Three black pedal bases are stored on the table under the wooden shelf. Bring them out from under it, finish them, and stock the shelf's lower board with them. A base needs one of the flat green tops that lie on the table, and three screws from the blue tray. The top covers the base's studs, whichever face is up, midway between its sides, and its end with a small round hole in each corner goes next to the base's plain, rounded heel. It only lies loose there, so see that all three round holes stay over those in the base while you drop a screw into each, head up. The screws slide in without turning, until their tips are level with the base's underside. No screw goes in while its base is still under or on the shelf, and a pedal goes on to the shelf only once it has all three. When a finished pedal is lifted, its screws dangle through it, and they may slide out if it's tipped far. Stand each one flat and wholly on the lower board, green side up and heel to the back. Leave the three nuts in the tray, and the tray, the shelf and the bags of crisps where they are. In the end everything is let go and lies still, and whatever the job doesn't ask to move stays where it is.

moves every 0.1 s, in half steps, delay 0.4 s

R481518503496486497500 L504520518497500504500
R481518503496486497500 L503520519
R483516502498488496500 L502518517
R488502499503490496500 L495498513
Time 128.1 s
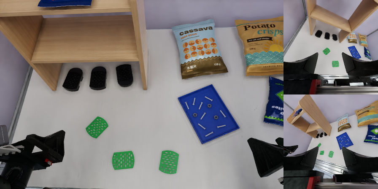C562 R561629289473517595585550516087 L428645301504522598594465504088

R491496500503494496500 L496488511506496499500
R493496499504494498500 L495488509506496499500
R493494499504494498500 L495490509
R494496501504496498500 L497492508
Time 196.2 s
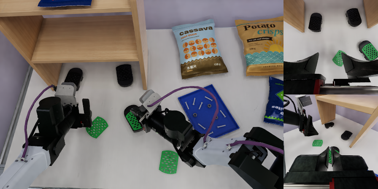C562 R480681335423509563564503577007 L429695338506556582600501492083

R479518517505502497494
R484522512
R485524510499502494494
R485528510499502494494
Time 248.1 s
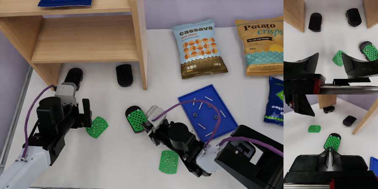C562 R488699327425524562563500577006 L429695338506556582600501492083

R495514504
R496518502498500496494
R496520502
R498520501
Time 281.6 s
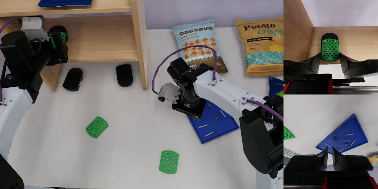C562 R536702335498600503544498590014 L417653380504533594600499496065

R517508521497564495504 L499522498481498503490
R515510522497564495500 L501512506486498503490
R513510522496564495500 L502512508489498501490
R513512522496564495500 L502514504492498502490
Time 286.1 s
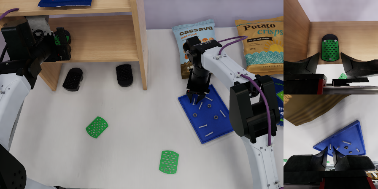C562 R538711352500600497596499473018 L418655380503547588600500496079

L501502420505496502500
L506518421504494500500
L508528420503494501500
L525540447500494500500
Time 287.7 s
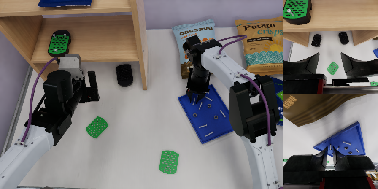C562 R538711353500600497596500474018 L440674353502545589600501496079

L536544509500486500500
L544554512502488499500
L538540508502490499500
L533538508504490498500
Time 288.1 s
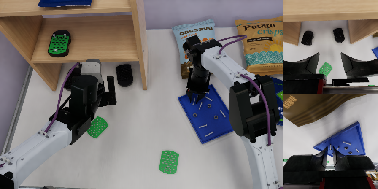C562 R538711353500600497596500474018 L451683353502549587600502497079

L528536511504488498500
L531544509504490498500
L529546508502492499500
L520526510504492498500
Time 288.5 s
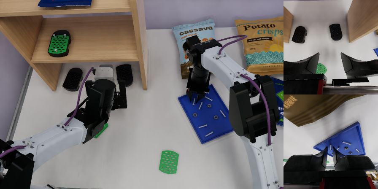C562 R538711353500600497596500474018 L458692354500551586600502499079

L516516510505492497500
L514510511504492498500
L513510509504494500500
L512508510503494501500
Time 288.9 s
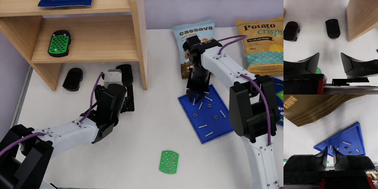C562 R538711353500600497596500474018 L463701354499552585600502500079

L510508506503494501500
L510508506503494501500
L510508506503494501500
L507506505503494501500
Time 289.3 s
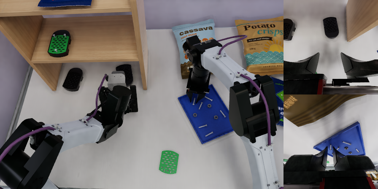C562 R538711353500600497596500474018 L466704354498552585600501501079

L504502507503494501500
L499496507
L498494505
L498494505
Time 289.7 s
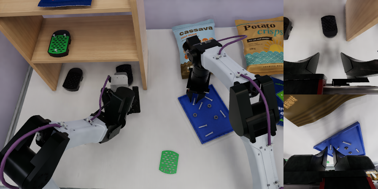C562 R538711353500600497596500474018 L468706355498552585600501501079

L497496504
L497496504
hold
L497502499
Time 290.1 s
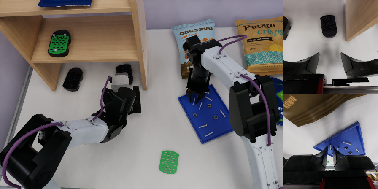C562 R538711353500600497596500474018 L468707355498552586600500502079

L496504497
L498506496
L498504496
L498504496
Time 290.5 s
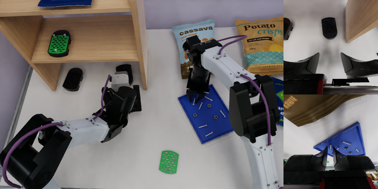C562 R538711353500600498596500474018 L468705356496550586600501504079

L498504496
hold
hold
hold
R500504500 L504506527502502499500
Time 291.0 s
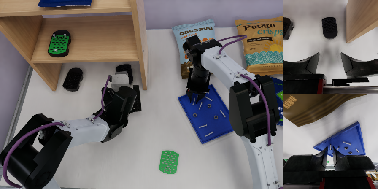C562 R538711353500600498596500474018 L468706356496551586600501504079

R500508500 L509508556504504500500
R502508499 L506516575
R502508499 L501514584504504500500
R501508497497500499482 L495506576
R500506496497500499482 L498502568502504499500
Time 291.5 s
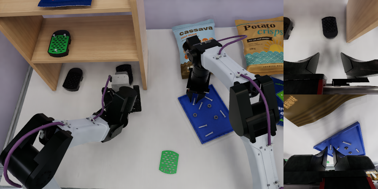C562 R538711353500600498596500474018 L468707356495551586600502504079

R500506496497500499490 L498502559
R503508496 L497504557
R503508496 L494502556500502500500
R503508496 L492500555502500499500
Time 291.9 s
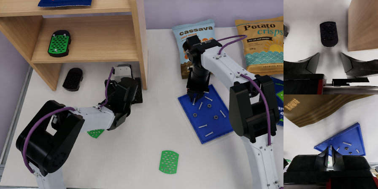C562 R538711353499600498596500474006 L468710367494551586600502505079

R502496495500500500498 L493498539
R502484495 L493500521
R502478495503508501498 L493500508
R502472495504514503498 L495500504
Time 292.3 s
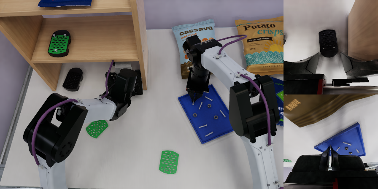C562 R538711353499600498596500474003 L469711376494550586600501506079

R500470496505530502498 L494500505
R499472494504542503498 L495500507
R499480494503550501498 L495500504
R500488496501556502498 L497500504
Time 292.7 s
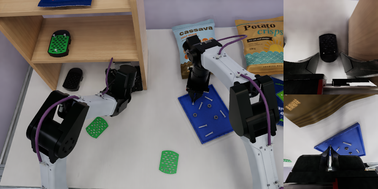C562 R538711353499600499596500473003 L468711379493549587600501507079

R500494496501558502498
R498494496501560502498
R499492498501560502498
R497492499503560501498
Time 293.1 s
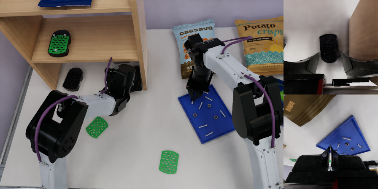C562 R537708352499600500591501458003 L467711379494550587600501506079

R498496501501556502498
R499498498501552502498
R500504500500542500498
R501508497498532501498
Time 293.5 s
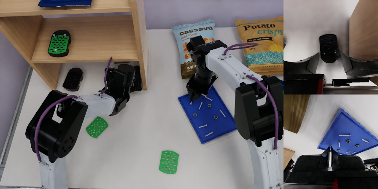C562 R537709352499600499577500436003 L468711379495550586600502505079

R502508499497522499498
R503512496497514499498
R504512494497508499498
R504512494497506499498
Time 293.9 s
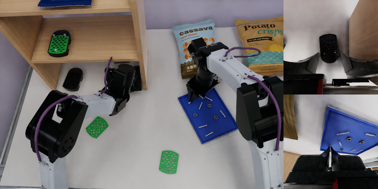C562 R536710352499600499561499421003 L468711380495550586600502505079

R505512493495504498498
R505512491495504498498
R505512491495504498498
R504512494
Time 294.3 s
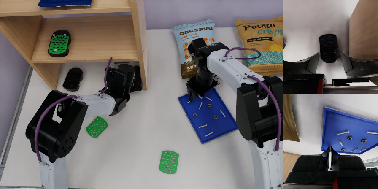C562 R535710352499600499557500418003 L468711380495550586600501505079

R505512493
R504512494
R503512492
R503510492
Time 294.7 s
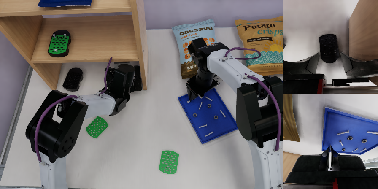C562 R535710352499600500556500417003 L468711380495550587600501505079

R503510492
R500508496
R501506497
R500504500
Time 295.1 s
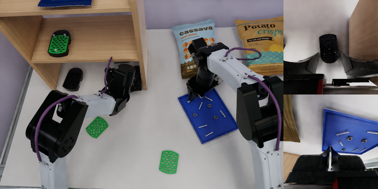C562 R536710352499600499555500416003 L468711380495550587600501505079

hold
hold
hold
hold
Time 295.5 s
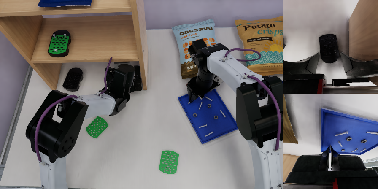C562 R536711352500600498555499416003 L468711380495550587600501505079

R500500500500500500514 L500498500500500500460
R500500500500500500512 L498498501500500500460
R500500500500500500510 L500500500500500500460
L500500500500500500460
L500500500500500500460
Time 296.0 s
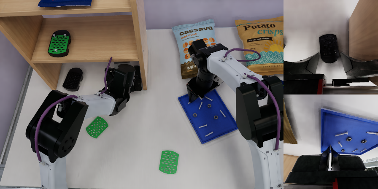C562 R536711352500600498555498416003 L468711380495550587600502505073

L500500500500500500460
hold
hold
R499486503505500502500
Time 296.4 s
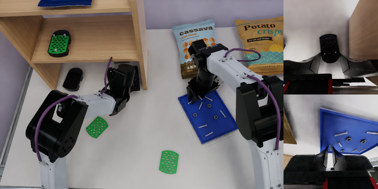C562 R536711351500600497555498416014 L468711380495550587600502505066

R499472503508500503500
R505462497508492503500
R510452493511484504500
R520452486510468502500 L501490479
R531450482508454503500 L503482456
R532452484508450503500 L504482427
R531458482508450503500 L501484402
R528462480506452504500 L504484391
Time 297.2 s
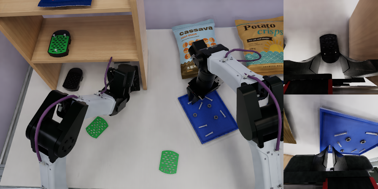C562 R537711350500600498557498418014 L468711380495550587600502505066

R517464485508462503500 L503482425
R515462490508464503500 L501476428
R517462489509462505500 L500470427505496497490
R522462487508458503500 L497466408505496497490
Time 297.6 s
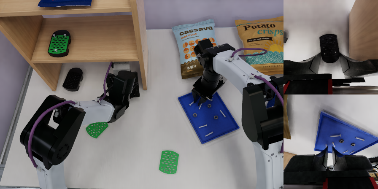C562 R542709348500600497571499430014 L467711371495551586600502505066

R519462489509466505500 L501466428505496497490
R522460487509460505500 L498468432504508498490
R526460485508452503500 L492476428501518502490
R532460480508442503504 L489486423497534504490
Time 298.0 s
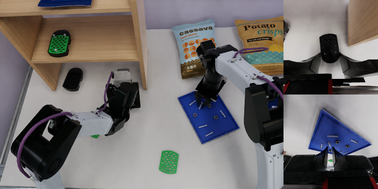C562 R545709346500600497582498443014 L468710359496552586600502504066

R536462478508438503500 L502484437496548502490
R540462476508434503500 L512484456498556501490
R540462478508434503500 L516488465498562501490
R539464479508432503500 L511492468496564502490
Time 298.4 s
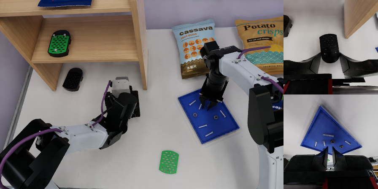C562 R549708343500600496591498458014 L468706349499550586600501500066

R539466479508432503500 L514492469498566501490
R539468479510432502500 L517492467498568501490
R541470480510432502500 L518494464498570501490
R540472482511432504500 L519496462499570503490
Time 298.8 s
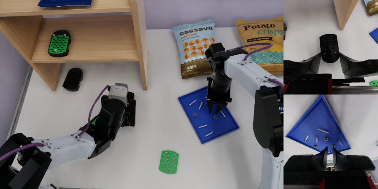C562 R555707339500600495599499484018 L468704343518553583598500478066

R539476485511434504500 L516500456497572504490
R531488491511444504500 L517500454497572504490
R524498495510452502500 L517498454497572504490
R513494503512468501500 L519492457498572501490
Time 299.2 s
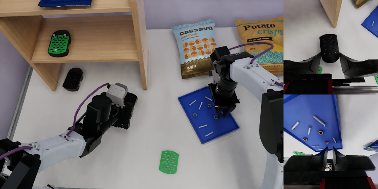C562 R561706335500600494599500513018 L468703343539554574589500454066

R507488505512478501500 L523484464500574500490
R501480511513486503500 L522482467500574500490
R501476511511492504500 L521490461498574501490
R500474509511494504500 L516500452494574501490
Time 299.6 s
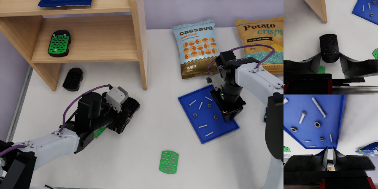C562 R566708332501600494593502536018 L468705339556558559573499431066

R498474505509494505500 L515506444492572502490
R498478505508496503500 L513504445491572500490
R499486503 L512500443493572499490
L511500441492572497490
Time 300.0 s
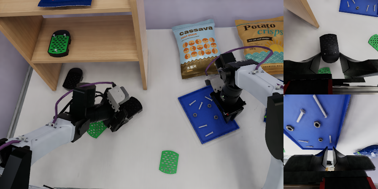C562 R566709332501600495591501541018 L469701339570558542550502413066

R498506496 L509498437490570498490
R498506496 L509498436489570496490
R499504498 L508496434489568496490
R499504498 L506496430487568495490
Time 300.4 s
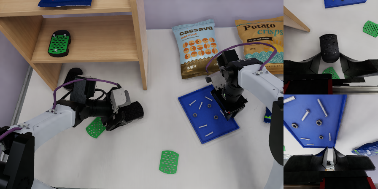C562 R566705333500600500590500543018 L470702338576562520523503403066

R499504498 L503496429487566495490
R499504498 L505496428484566495490
R499504498 L504496427484566495490
R499504498 L505498428484562495490
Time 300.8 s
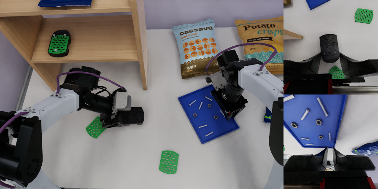C562 R567705333500600500590500543018 L471703336576565497493504400066

L503502429485556496490
L502498432485542496490
L501500439483528497490
L500500446483518497490
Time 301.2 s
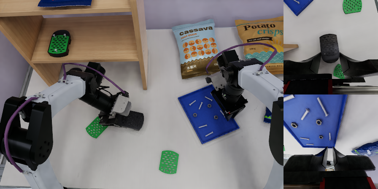C562 R567705333500600500590500543018 L471704335571567477465505407066

L502502454483512497490
L504506458484512499490
L505502460484508499490
L505500460484508499490
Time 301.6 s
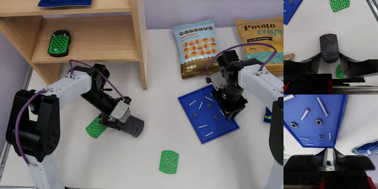C562 R567705333500600500590500543018 L472706332565567464448504415066

L504500458484506499490
L504500458484506499490
L504500458482506500490
L504500458482506500490
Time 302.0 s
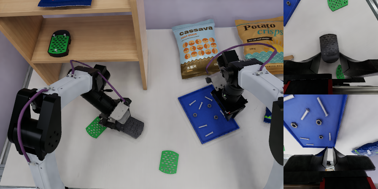C562 R567705333500600500590500543018 L472707331564566462446505416066

L504500458482504500490
L502500459483504502490
L500498464485502501490
L497496477489498501490
